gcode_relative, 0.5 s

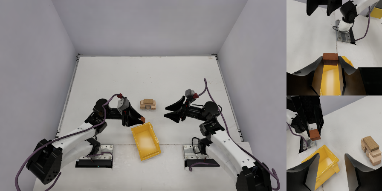R 160 -96 217, 26 97 0, 91 -24 -33, 50. L 128 45 203, -3 -100 -3, -97 2 26, 29. Camera -169 29 963, 50 0 -87, 0 -100 0

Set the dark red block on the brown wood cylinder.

T1 G91 G1 X-8.5 Y32.9 Z3.7 A6.3 B-1.7 C5.4 S50.2
T2 G91 G1 X11.3 Y-8.4 Z10.0 A-7.7 B3.7 C2.9 S0.0
